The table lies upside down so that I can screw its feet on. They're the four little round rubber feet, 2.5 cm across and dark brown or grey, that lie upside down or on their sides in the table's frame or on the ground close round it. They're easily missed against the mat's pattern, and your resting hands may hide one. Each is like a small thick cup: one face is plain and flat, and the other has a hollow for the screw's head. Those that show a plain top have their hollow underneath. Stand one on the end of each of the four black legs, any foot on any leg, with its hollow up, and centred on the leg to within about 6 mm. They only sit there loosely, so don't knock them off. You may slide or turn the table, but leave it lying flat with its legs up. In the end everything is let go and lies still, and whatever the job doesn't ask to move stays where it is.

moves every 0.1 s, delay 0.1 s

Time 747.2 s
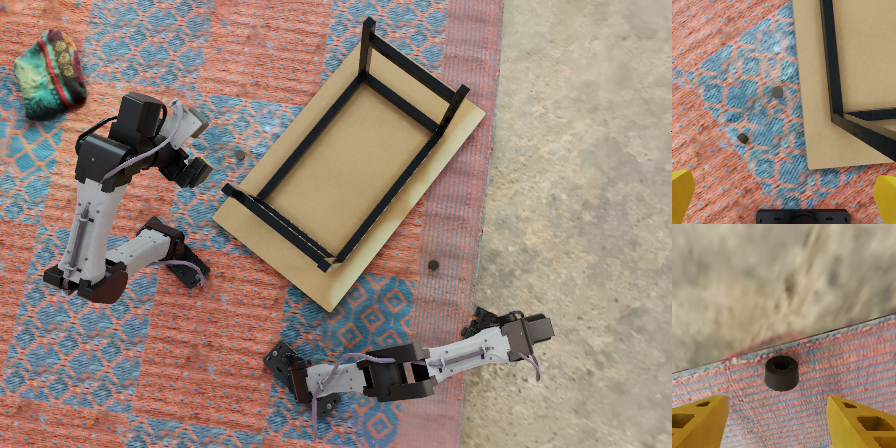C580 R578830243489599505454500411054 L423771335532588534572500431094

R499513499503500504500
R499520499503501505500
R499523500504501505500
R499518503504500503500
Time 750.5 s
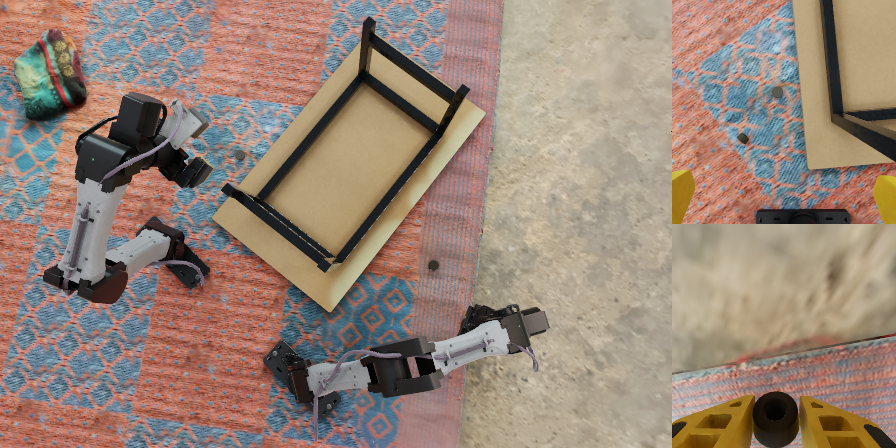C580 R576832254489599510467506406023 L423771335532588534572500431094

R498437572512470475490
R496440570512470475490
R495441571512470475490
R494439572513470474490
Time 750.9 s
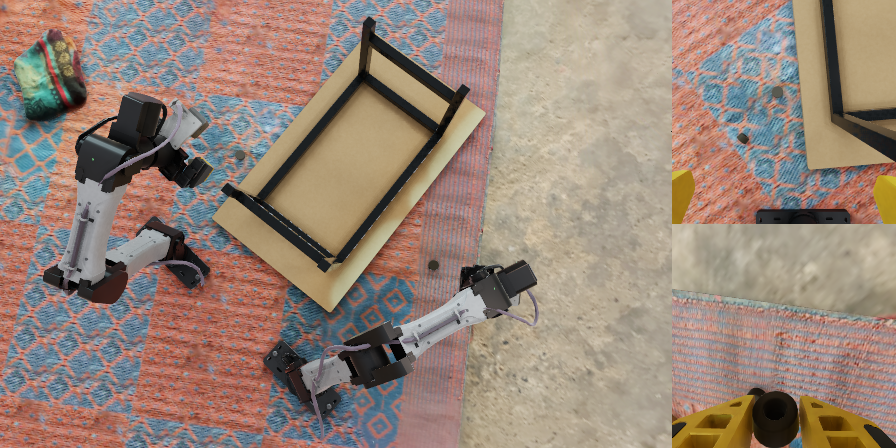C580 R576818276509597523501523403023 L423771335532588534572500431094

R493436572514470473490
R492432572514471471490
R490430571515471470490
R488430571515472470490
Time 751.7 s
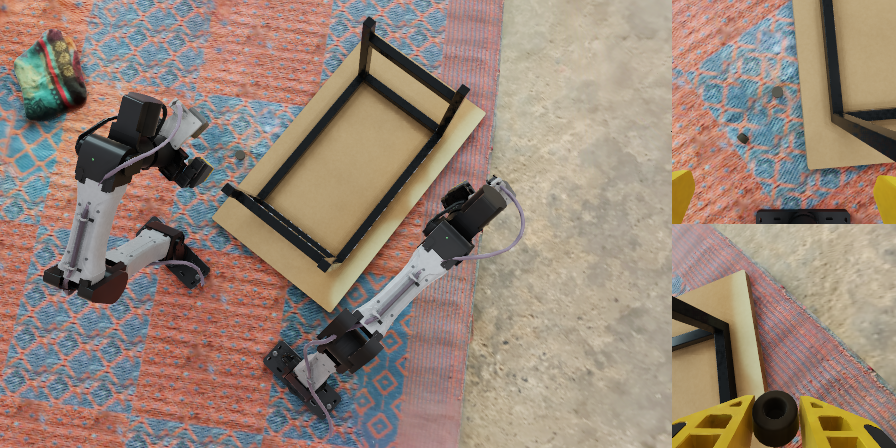C580 R573788322535570562567528431023 L423771335532588534572500431094

R480439567514476469490
R480446565513477470490
R482460557511481473490
R483468549509484476490
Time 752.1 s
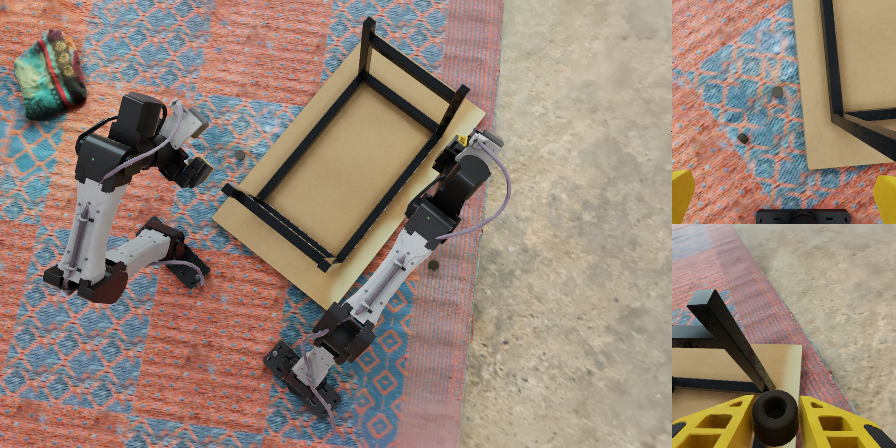C580 R570771341538547580586515451023 L423771335532588534572500431094

R486476535506488483490
R489479525505491487490
R492483515504494491490
R493486510503496494490
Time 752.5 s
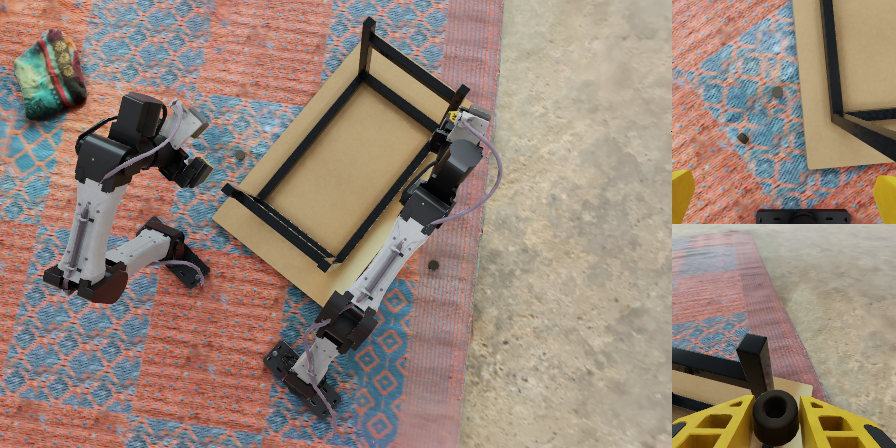C580 R567766351535536586592502462023 L423771335532588534572500431094

R493488508502497496490
R493488508502497497490
R493489508502497497490
R493490508502498498490
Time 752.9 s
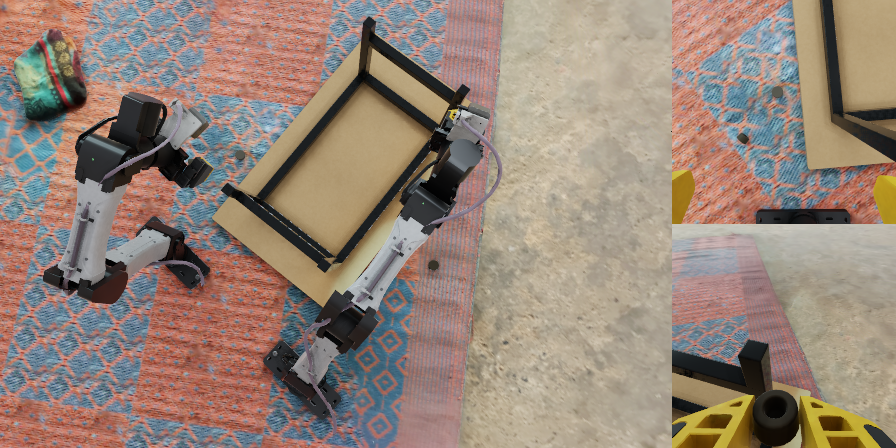C580 R567765352535534587593500463023 L423771335532588534572500431094

R494494506
R496496504
R499499501
hold
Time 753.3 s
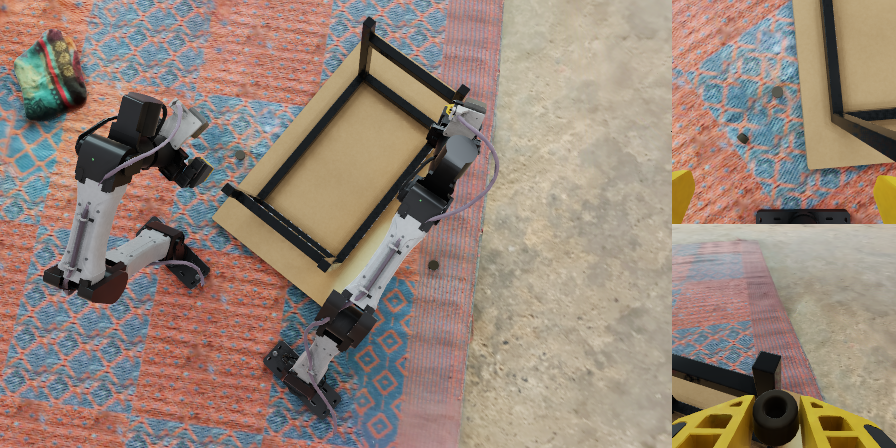C580 R566763353534533588593500464023 L423771335532588534572500431094

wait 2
R502500506502500499490
R503499512503500499490
R504500523507500498490
R504501531509500497490
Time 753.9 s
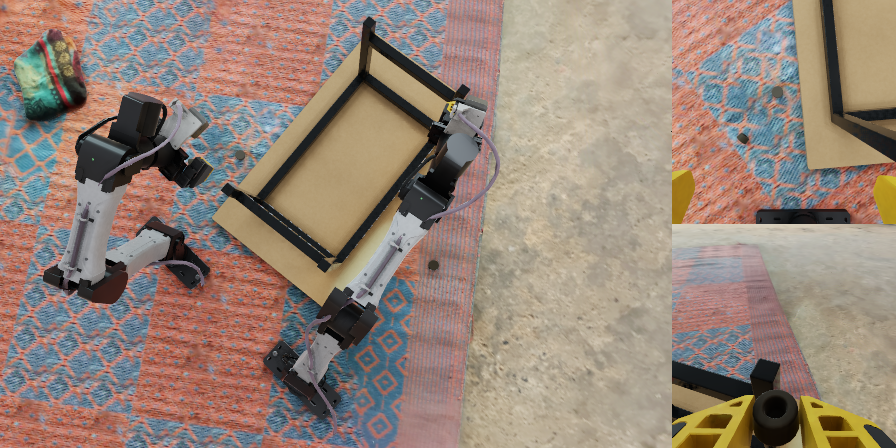C580 R567763356534530589593499464023 L423771335532588534572500431094

R504504530510500497490
R504508525509501499490
R504509515508502500490
R504507508507502501490
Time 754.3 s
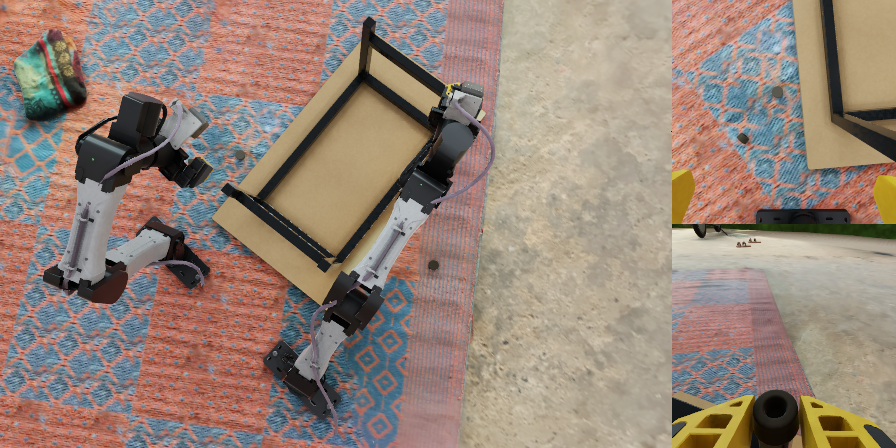C580 R567764367533516593594497467023 L423771335532588534572500431094

R503509502504502502490
R503519501501502503490
R502522500499502504490
R502519499499502504490
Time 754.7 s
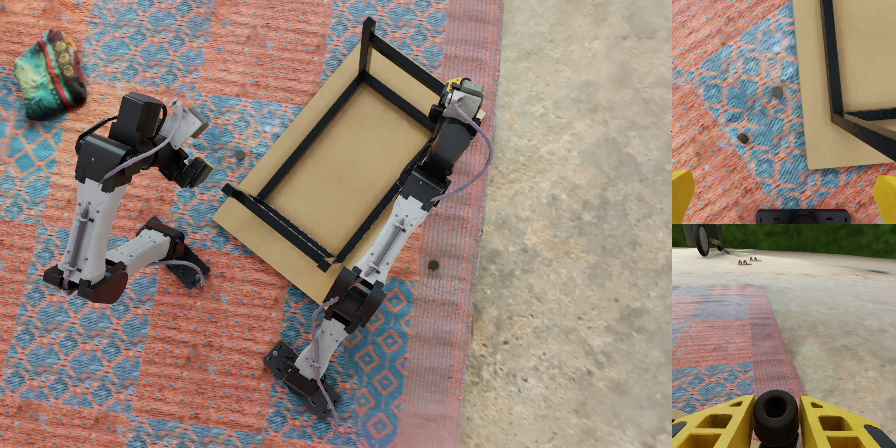C580 R568764368534510594594497467023 L423771335532588534572500431094

R502515499499502504490
R502512498499502504490
R501510498499502504490
R501510498499502504490
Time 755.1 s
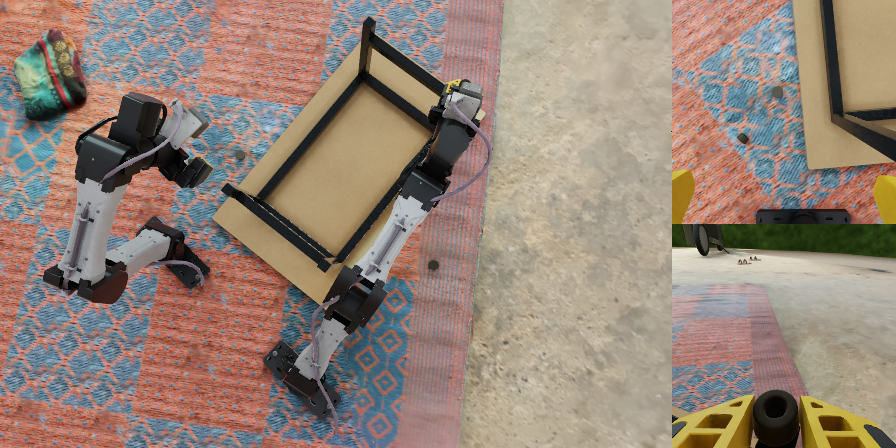C580 R568766368534511594594497467023 L423771335532588534572500431094

R502509498499502503490
R502509498499502503490
R501506498500502503490
R501502499
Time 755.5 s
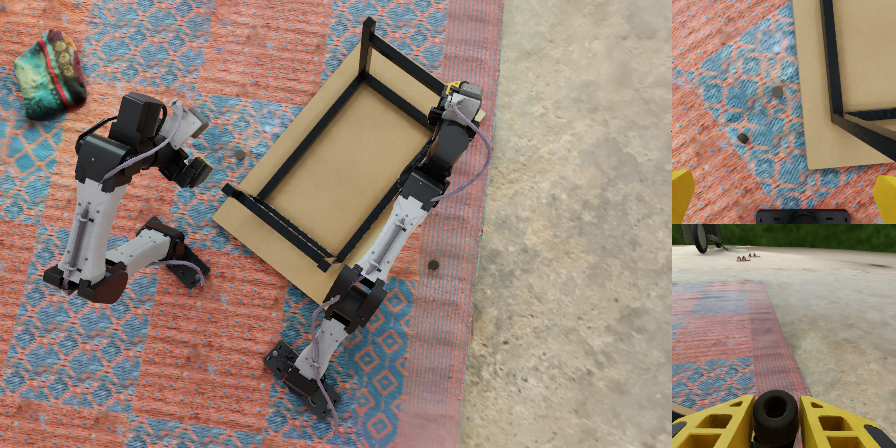C580 R568768368534512593594499466023 L423771335532588534572500431094

hold
hold
hold
hold
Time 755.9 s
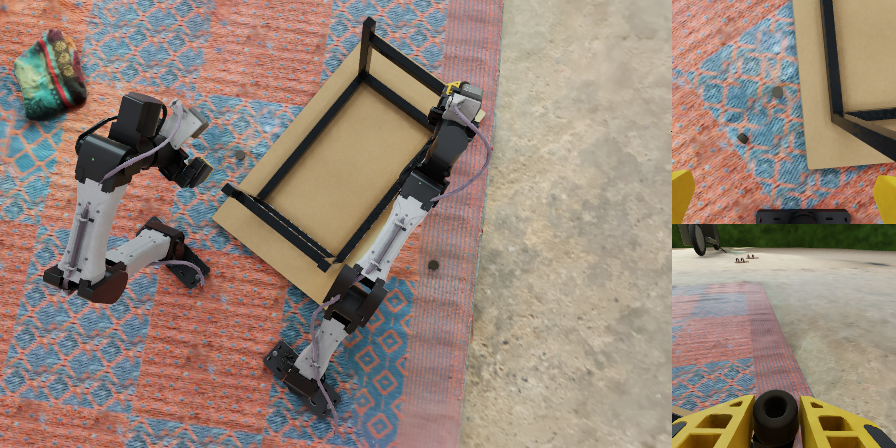C580 R568768368535512593594500465023 L423771335532588534572500431094

hold
hold
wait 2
R500500499499500499533
R500499499499500499533
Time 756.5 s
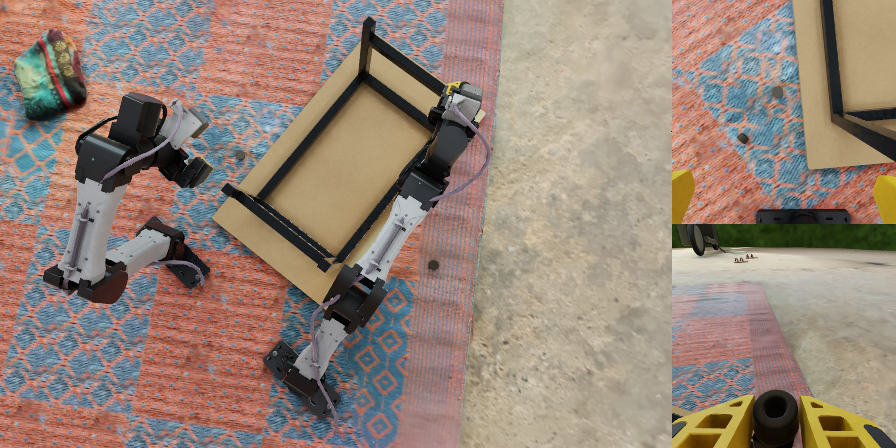C580 R568769368535513593593500464034 L423771335532588534572500431094

R500497499500500499520
R499491500
R499491500
R499491500
R499491500
R499492500
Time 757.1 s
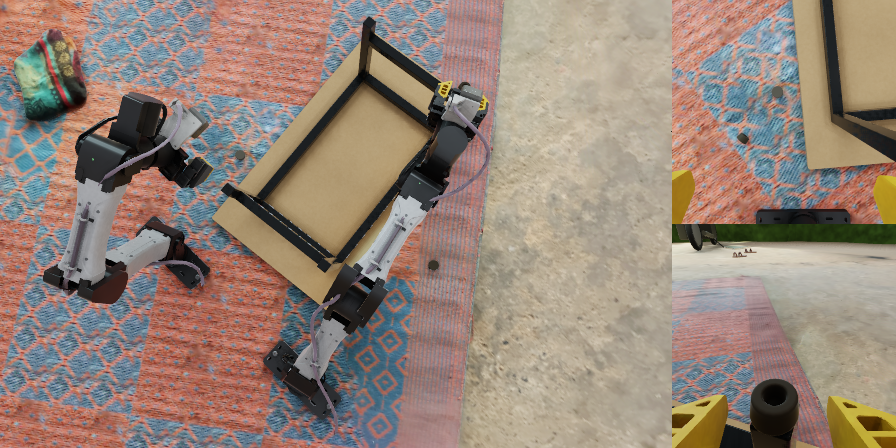C580 R568770368535514592593501464055 L423771335532588534572500431094

R499493500
R499493500
R499494499
R499494500
R499494499
R499495499
R499495500
R499495500
R500496500
R500496500
R500497500
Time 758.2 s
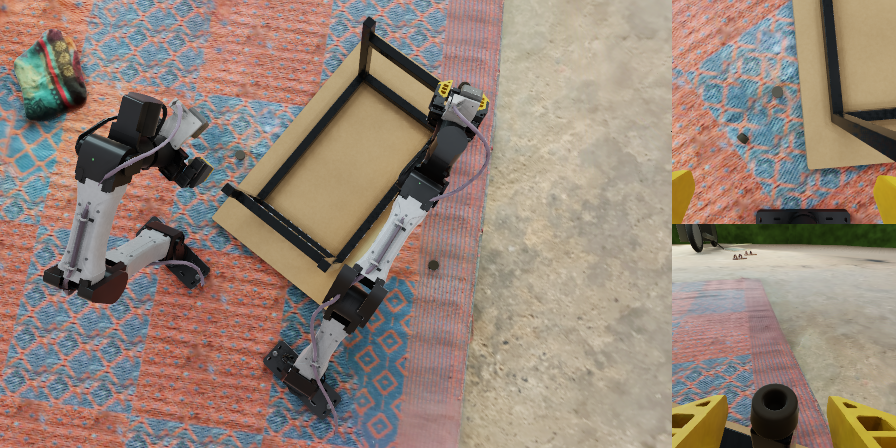C580 R568769368536513593593500464055 L423771335532588534572500431094

R499498500
hold
hold
hold
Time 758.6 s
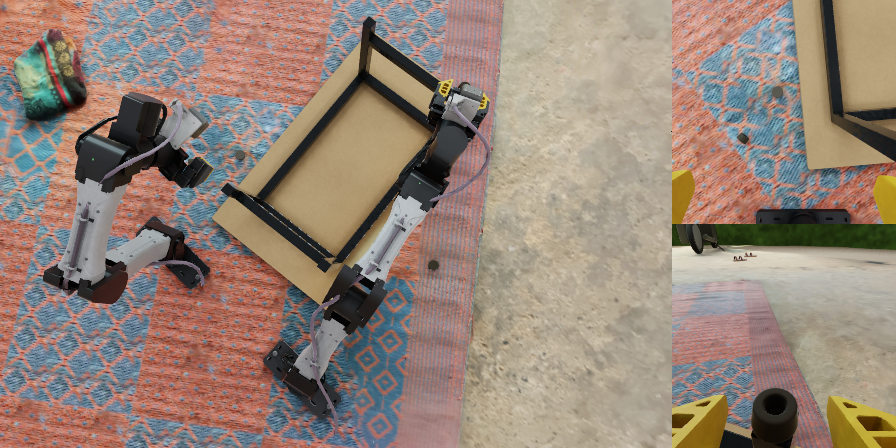C580 R568768368536513593593500464055 L423771335532588534572500431094

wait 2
R498500493497499500500
R497499486494499500500
R496512470482499499500
R497530458472499497500
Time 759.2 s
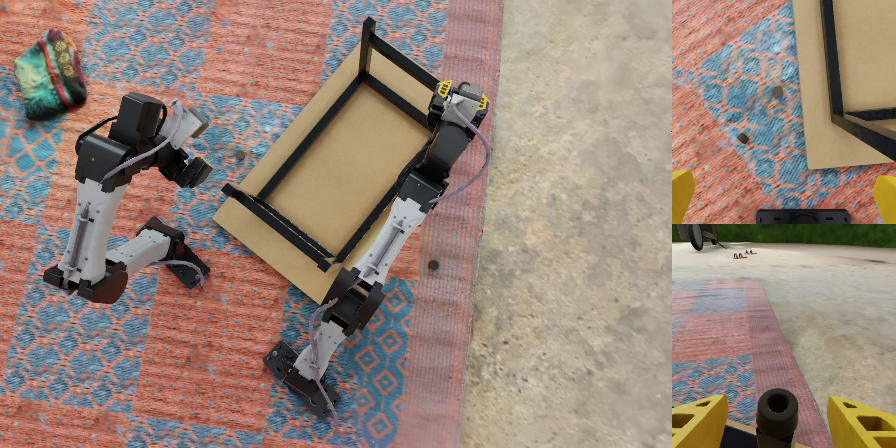C580 R566766364535519592594498465055 L423771335532588534572500431094

R500546451466498495500
R506555446463497494500
R508562444462496494500
R507564443461495493500
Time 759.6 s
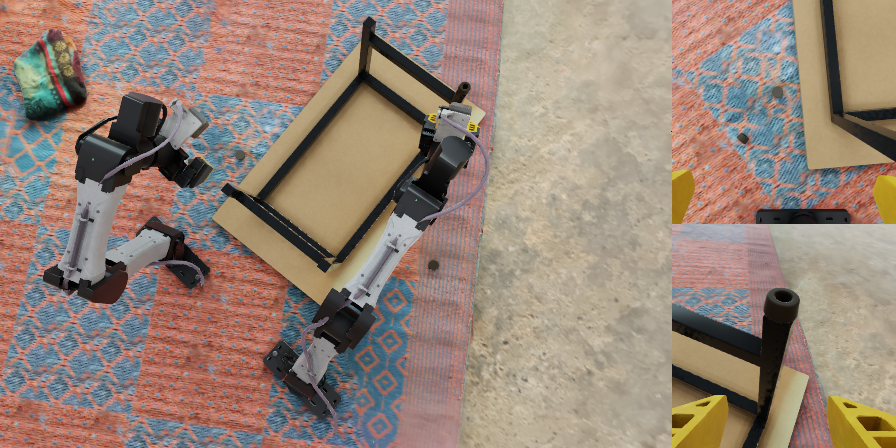C580 R563777347532551580595484473055 L423771335532588534572500431094

R506563442461493493500
R506562441461492494500
R507561439462491495500
R507560438461490496500
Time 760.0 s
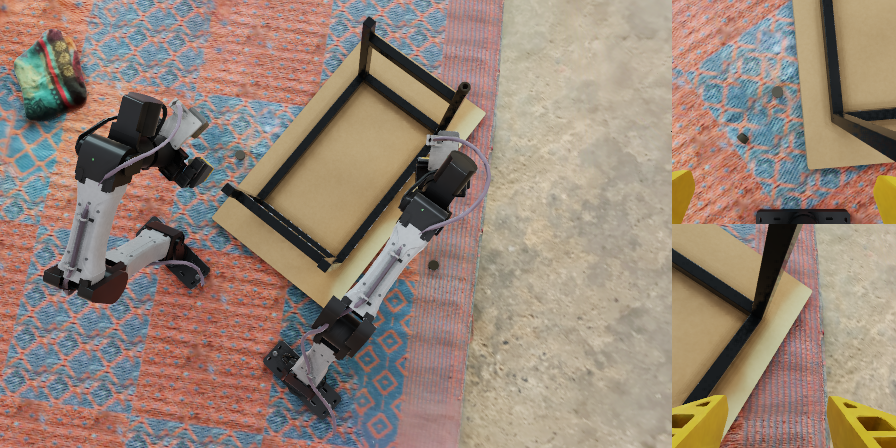C580 R562792329528578556596472491055 L423771335532588534572500431094

R506559436461488497500
R507558436460487498500
R506562436459486501500
R506567435457486503500
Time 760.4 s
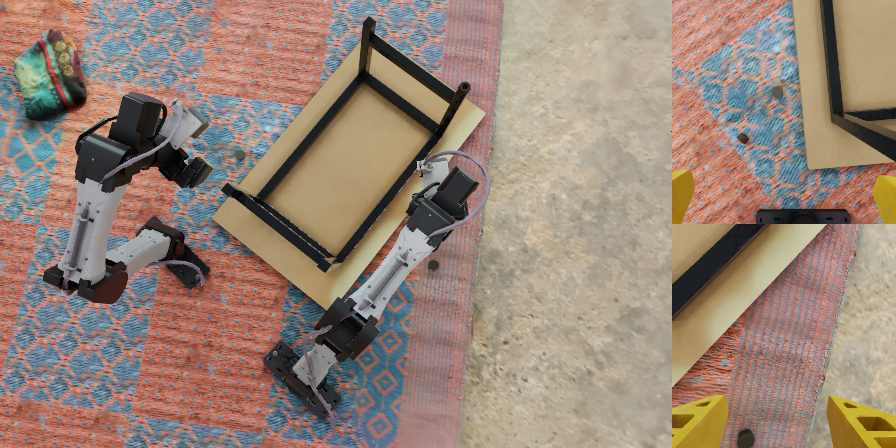C580 R561802311525593527595471514055 L423771335532588534572500431094

R506572437457486505500
R505572437457486507500
R503566442461487508500
R502559447465488508500
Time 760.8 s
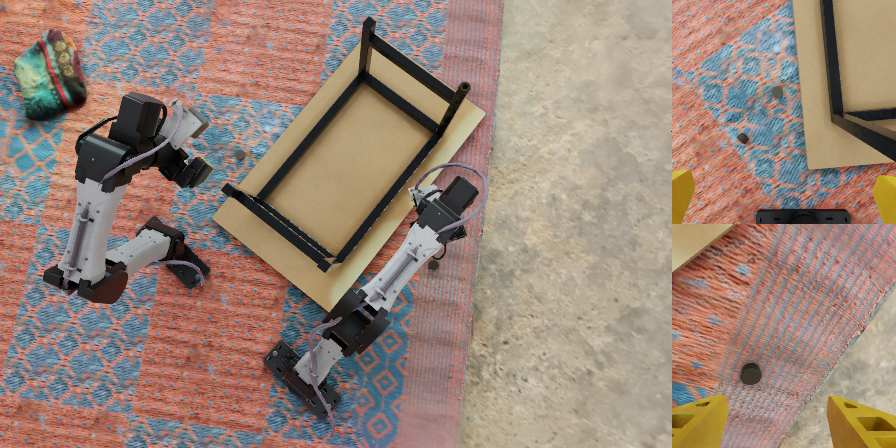C580 R562815297521598498592481534055 L423771335532588534572500431094

R502549458474492507500
R501542466480495507500
R500534475485497506500
R498530480488499506500
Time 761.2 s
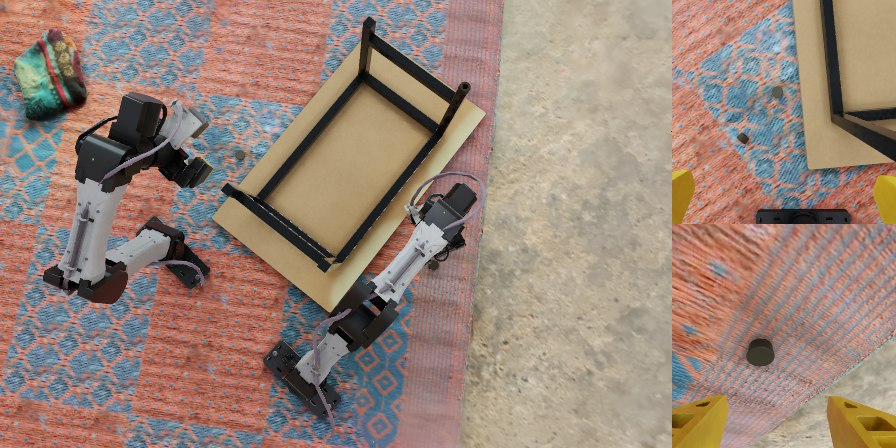C580 R563823290521596481589490545055 L423771335532588534572500431094

R497528482489500506500
R496528482490501506500
R496528483491501506500
R496528483491501506500
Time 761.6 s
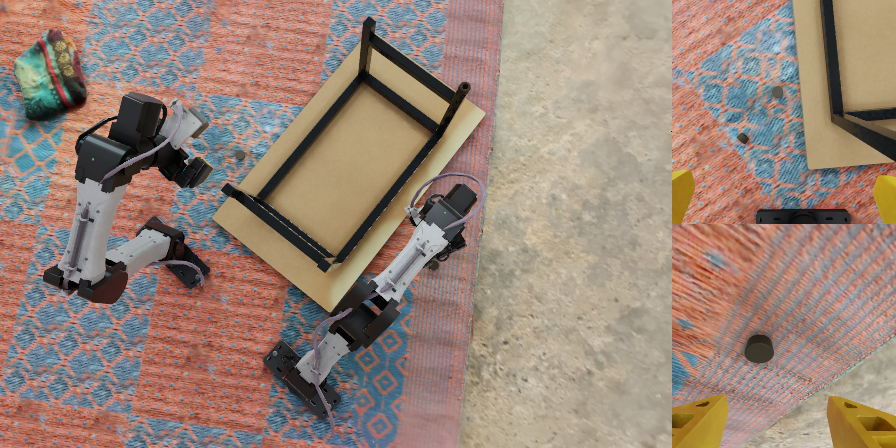C580 R563824288520595478588491546055 L423771335532588534572500431094

R497523486492501505500
R499513491495501503500
R500503496
hold
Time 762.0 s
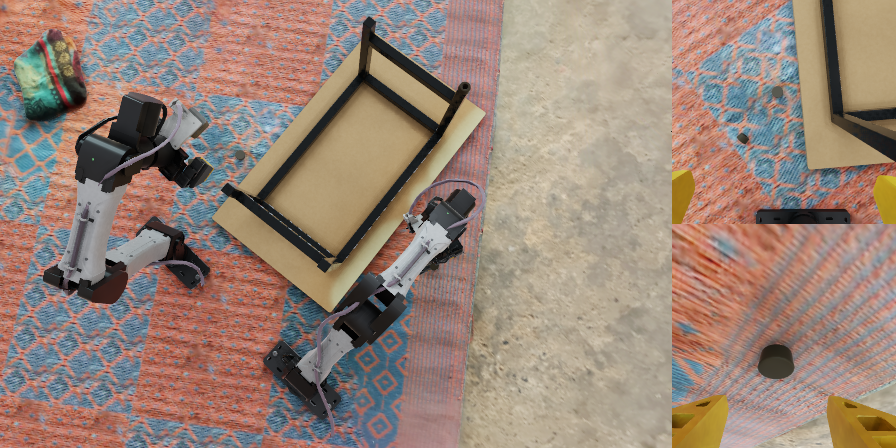C580 R563830285516595472589498546055 L423771335532588534572500431094

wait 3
R500506499499500499500
R500513497497500498500
R500520497495500498500
R501523499495500497500
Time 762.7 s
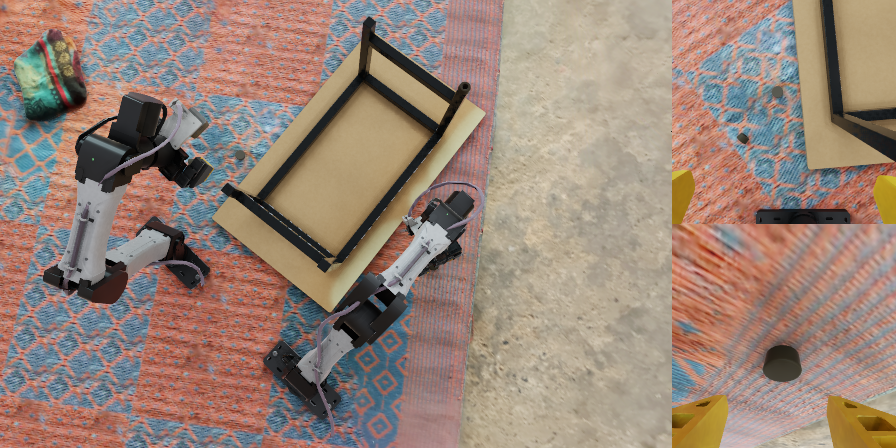C580 R562833283516594469589500546055 L423771335532588534572500431094

R501520500497500498500
R500515500
R499507502499501498490
R499504503500501498490
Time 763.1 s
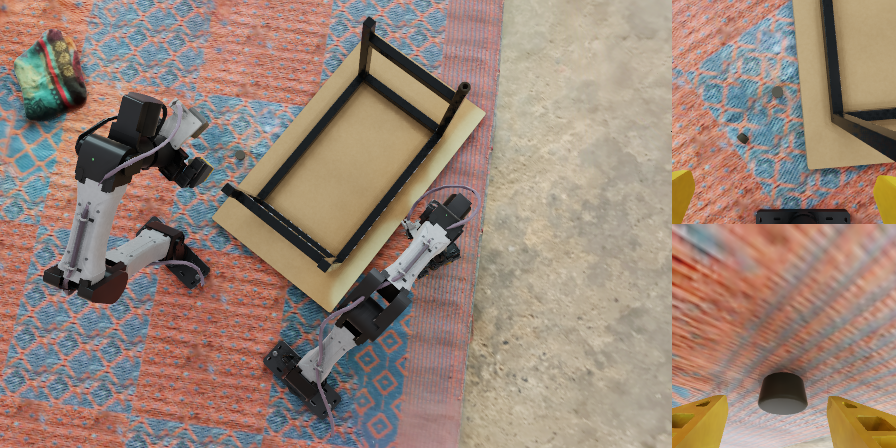C580 R563838282517592466589501546051 L423771335532588534572500431094

R499503504500501498495
R499503504
R499503504
R499503505
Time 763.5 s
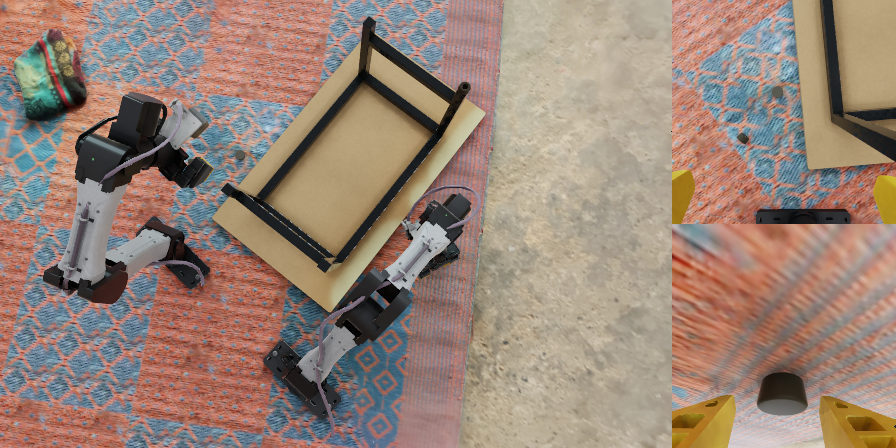C580 R563838282518592465589500546046 L423771335532588534572500431094

R498503504500500500492
R498502504500500500492
R498500503501500500495
R500499503
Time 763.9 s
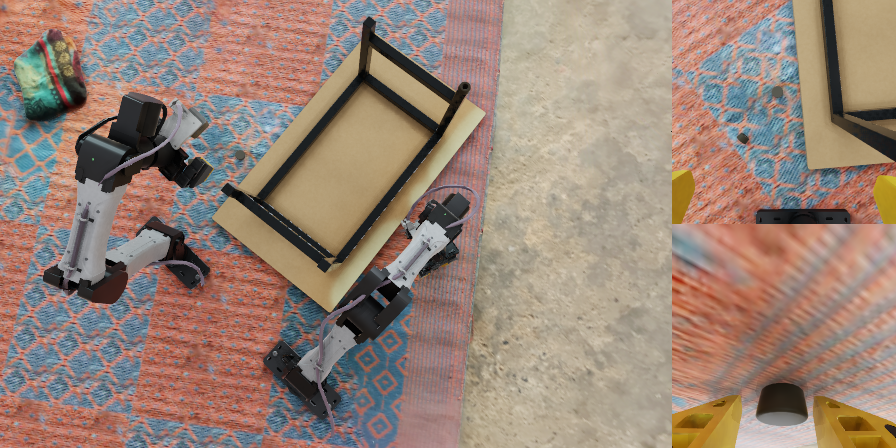C580 R563839283518592465589500546038 L423771335532588534572500431094

R500498502
R500498501
R500498501501500500473
R500498501501500500473
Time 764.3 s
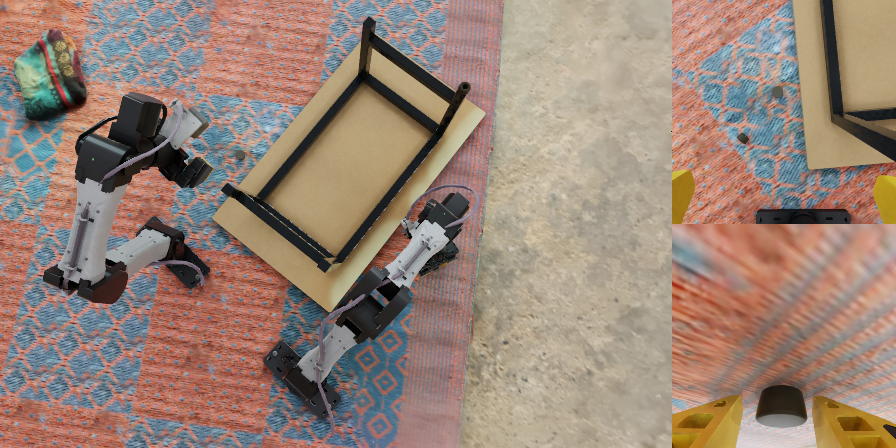C580 R563839283518592465589500545024 L423771335532588534572500431094

R500498501501500500487
R500498501501500500488
R500498501501500500488
R500498501501500500488
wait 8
R500497501504500501490
R500496501508500503490
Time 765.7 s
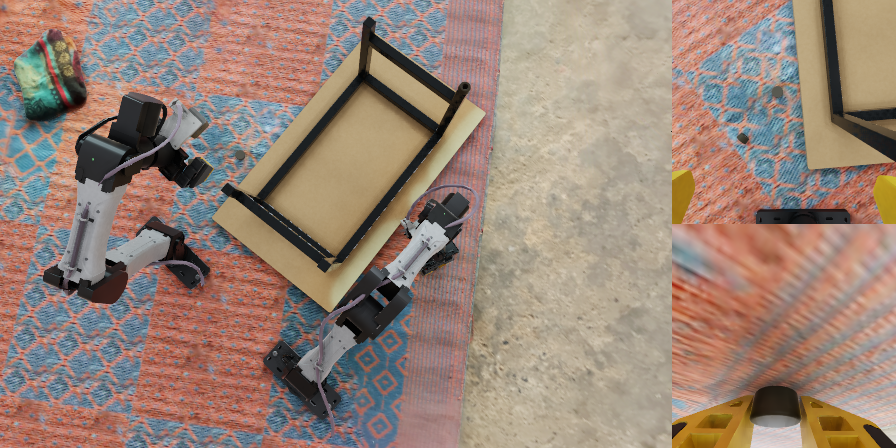C580 R563839283518592465589499545023 L423771335532588534572500431094

R499492500517499509490
R498489498524499514490
R500488496531498518490
R499489498535497520490
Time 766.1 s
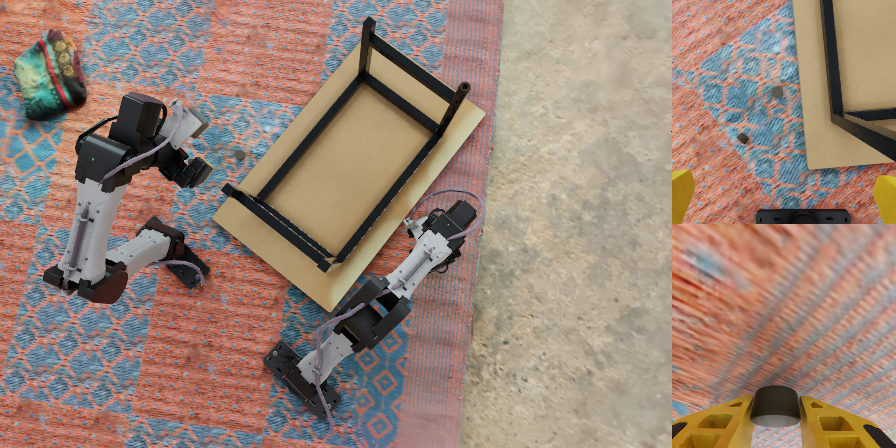C580 R563837284511598483590497544023 L423771335532588534572500431094

R494494501537495521490
R491497504538494522490
R490498505539494522490
R491497507541495521490
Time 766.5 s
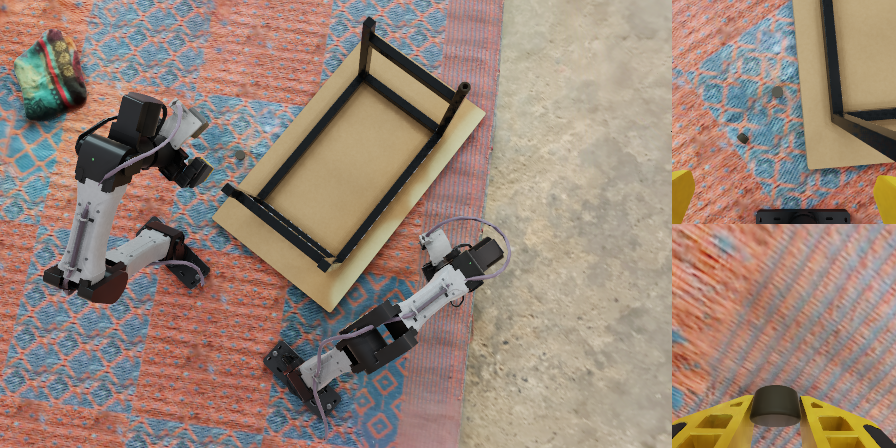C580 R565837281490597523591500542023 L423771335532588534572500431094

R492498508541495520490
R492501508541495520490
R492507508538495519490
R492512506536496518490
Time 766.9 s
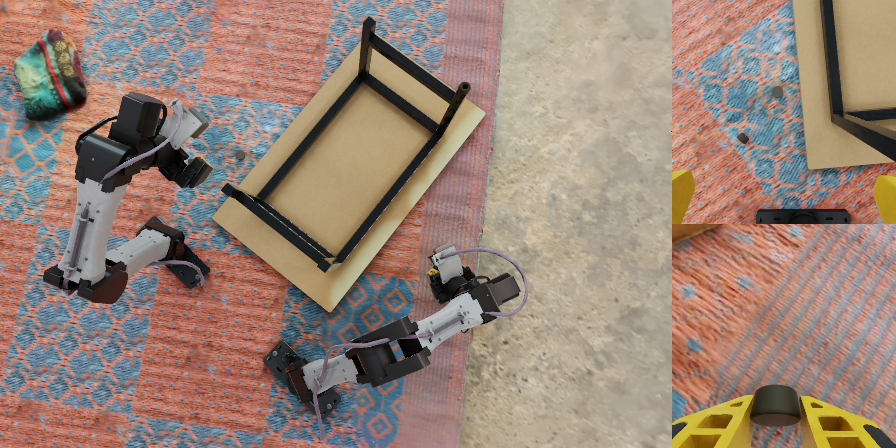C580 R565836282473578557590499543023 L423771335532588534572500431094

R493509506531497515490
R494506505527498513490
R497503504520499509490
R502501504516500505490
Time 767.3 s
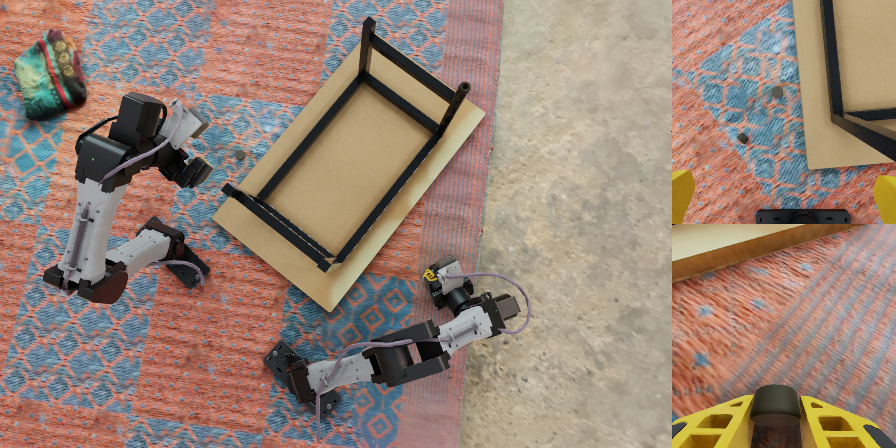C580 R562840283462557573589502546023 L423771335532588534572500431094

R505499503511501502490
R506500501507501501490
R505503499504501502490
R505504498503501502490
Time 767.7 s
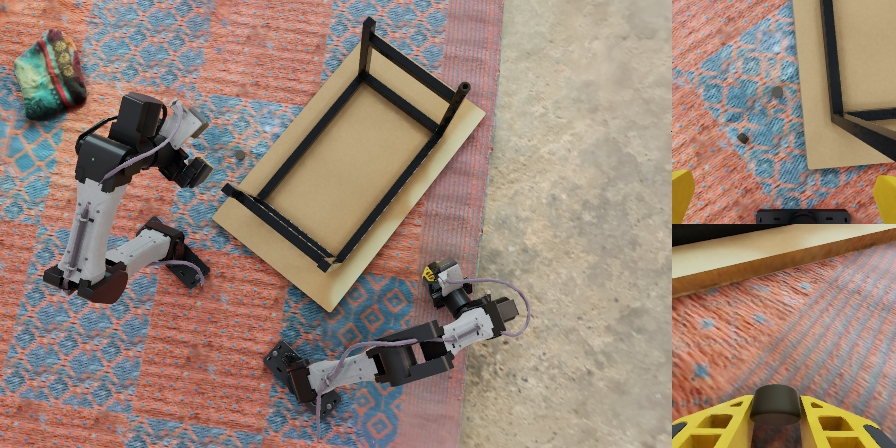C580 R562839284461552576589499546023 L423771335532588534572500431094

R504505498502501502490
R502505498502501502490
R501502499
hold
